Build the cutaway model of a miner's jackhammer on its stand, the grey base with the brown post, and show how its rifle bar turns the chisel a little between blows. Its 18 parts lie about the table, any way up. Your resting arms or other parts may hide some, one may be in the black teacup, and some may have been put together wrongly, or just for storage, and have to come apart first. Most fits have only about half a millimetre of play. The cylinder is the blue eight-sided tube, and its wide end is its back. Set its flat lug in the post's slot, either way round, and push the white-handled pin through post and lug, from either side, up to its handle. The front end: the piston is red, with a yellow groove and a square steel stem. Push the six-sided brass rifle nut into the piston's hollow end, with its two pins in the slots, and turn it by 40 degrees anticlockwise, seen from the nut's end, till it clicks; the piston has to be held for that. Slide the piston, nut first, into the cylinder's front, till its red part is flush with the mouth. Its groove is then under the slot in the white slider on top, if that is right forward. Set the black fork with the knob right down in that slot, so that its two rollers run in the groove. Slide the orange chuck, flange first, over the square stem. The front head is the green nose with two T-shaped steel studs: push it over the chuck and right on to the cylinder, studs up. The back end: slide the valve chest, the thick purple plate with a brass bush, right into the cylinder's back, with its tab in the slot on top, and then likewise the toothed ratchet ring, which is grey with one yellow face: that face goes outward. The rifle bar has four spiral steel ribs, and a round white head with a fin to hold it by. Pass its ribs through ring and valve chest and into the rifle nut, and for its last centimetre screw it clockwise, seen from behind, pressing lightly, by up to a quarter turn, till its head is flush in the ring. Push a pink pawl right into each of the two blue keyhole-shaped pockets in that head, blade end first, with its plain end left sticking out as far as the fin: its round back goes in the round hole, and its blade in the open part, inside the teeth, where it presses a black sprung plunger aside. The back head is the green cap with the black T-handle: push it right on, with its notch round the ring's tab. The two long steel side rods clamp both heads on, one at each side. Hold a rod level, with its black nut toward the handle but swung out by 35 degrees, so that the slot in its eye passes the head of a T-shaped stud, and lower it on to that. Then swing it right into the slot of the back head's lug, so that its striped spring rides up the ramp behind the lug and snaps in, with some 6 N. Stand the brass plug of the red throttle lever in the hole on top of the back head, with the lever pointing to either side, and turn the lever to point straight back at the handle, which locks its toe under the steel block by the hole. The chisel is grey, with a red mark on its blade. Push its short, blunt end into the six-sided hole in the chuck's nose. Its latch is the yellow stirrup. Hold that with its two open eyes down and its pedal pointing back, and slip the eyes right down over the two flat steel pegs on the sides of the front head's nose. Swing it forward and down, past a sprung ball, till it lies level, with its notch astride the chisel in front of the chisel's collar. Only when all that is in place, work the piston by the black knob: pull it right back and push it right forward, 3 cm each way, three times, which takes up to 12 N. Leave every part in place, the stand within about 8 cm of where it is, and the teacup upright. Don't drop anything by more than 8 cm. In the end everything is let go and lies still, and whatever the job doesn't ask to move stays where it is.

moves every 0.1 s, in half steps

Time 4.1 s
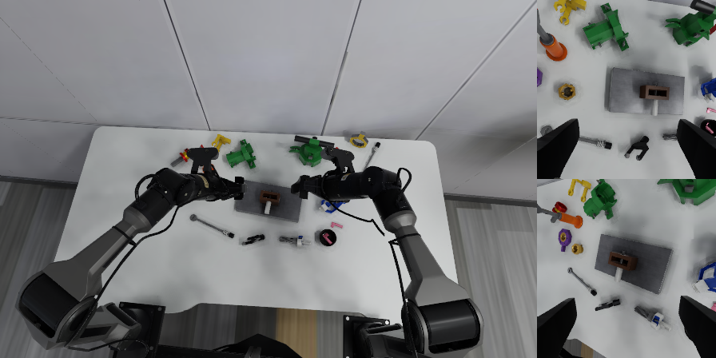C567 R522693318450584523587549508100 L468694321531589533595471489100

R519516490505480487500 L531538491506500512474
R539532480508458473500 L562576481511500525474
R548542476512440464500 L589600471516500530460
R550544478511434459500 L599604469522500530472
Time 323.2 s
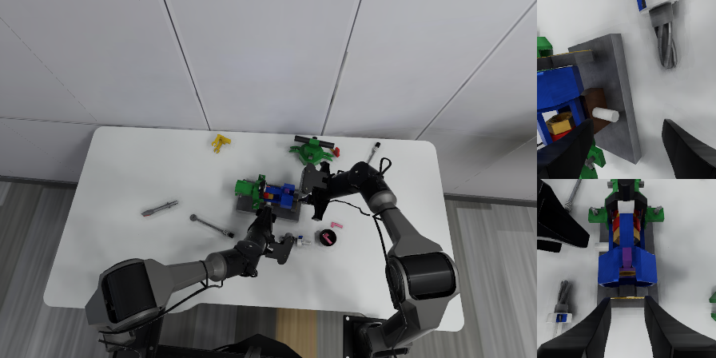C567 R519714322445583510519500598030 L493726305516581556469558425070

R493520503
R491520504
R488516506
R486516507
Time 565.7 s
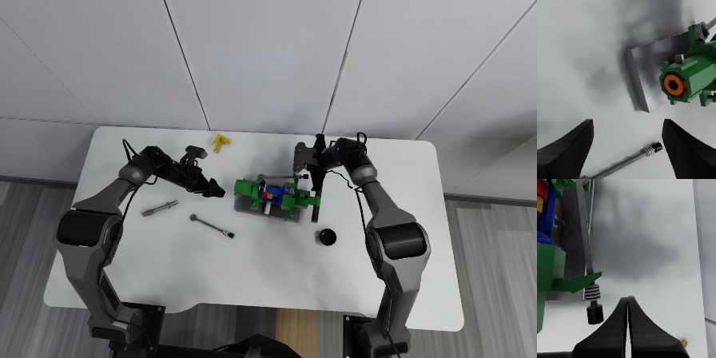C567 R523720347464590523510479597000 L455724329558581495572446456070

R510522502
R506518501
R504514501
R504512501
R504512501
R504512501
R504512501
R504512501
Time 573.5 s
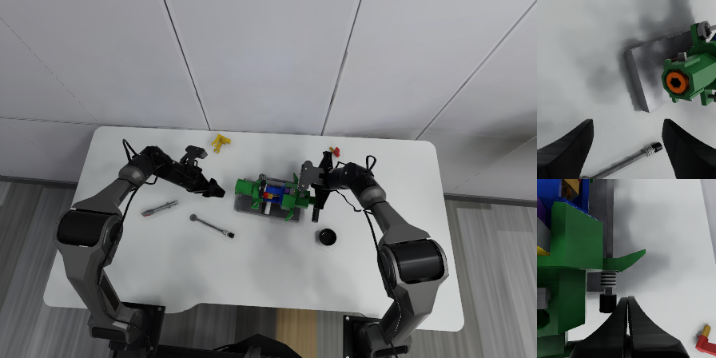C567 R526723337462588530517475595000 L455724329558581495572446456070

hold
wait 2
R487454493496498501514 L457498509510490484500
R476410488493498505506 L414494518518480467500
R432392491487500505505 L380490524528472457500
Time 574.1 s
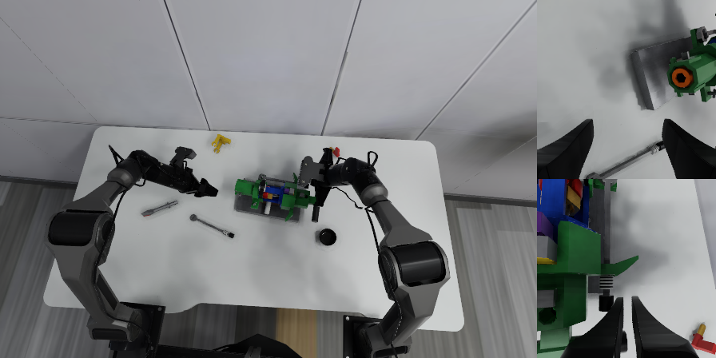C567 R524716337461588528518478596006 L447724330567574503568440458070

R389388493483500504500 L368486530535466455500
R357410490481504504508 L371478528539466455500
R346436484479508501506 L373476527541466456500
R344468475480512498509 L419486515527478469500
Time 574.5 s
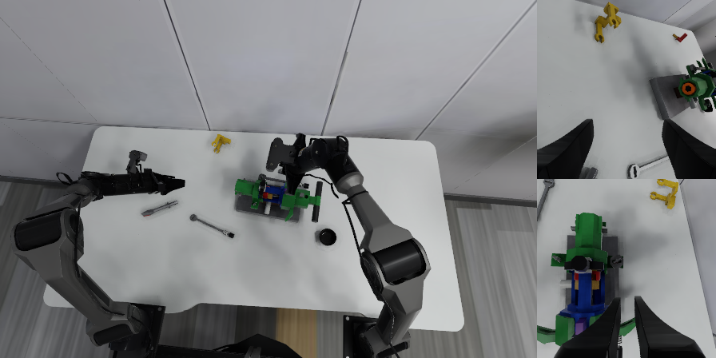C567 R501701337459589521520487597014 L425721336578553532562434458070

R342484473482514496506 L465496502514490485500
R345508461482516496509 L499500494504500493500
R351526450482518496506 L510504490497504495500
R363548436483518492509 L508504490497502495500
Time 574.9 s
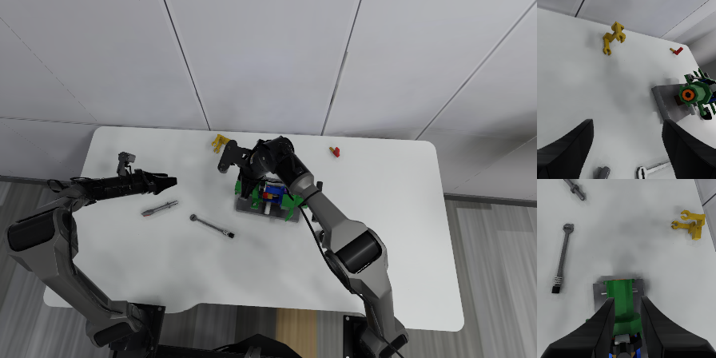C567 R475703331463592515528496596026 L422720337579549537561434456070

R373564428484516490506 L508506490
R387578419486516489505 L507506489
R399588412487516487500 L507506489
R412596407487516483500 L507506489
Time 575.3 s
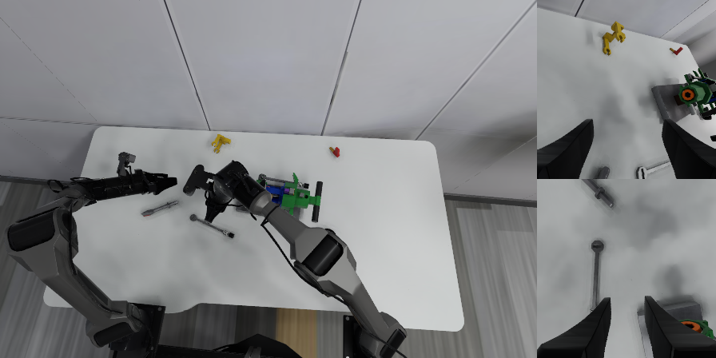C567 R456717316471595509536503593032 L422720337579549537561434456070

R421598404489514483500 L508506492
R450564438494510488500 L508504492
R476528470499506494500 L506504493
R491498496 L506504493
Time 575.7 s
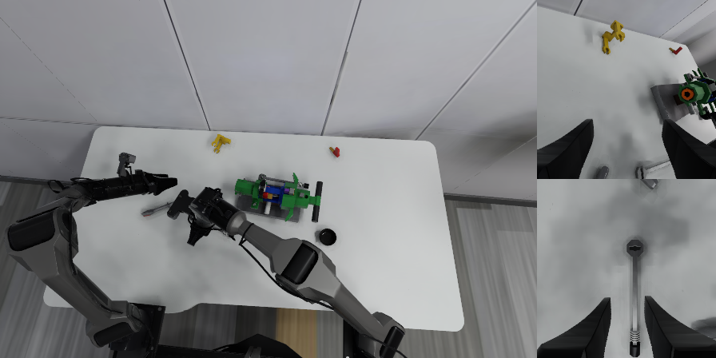C567 R448729305478598505541504591032 L422720337579548537561433456070

R500488508 L506504493
R501488506 L506504493
R501490506 L506504493
R501490506 L506504493
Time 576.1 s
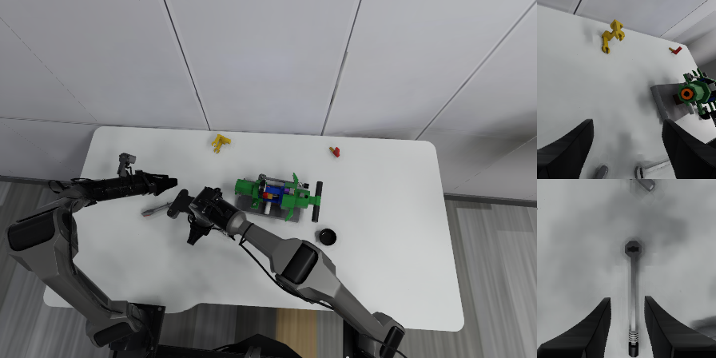C567 R448729305479598506541504591032 L422720336580548536560433457070

R501490506 L503502495
R501490506
R501490506
R501490504
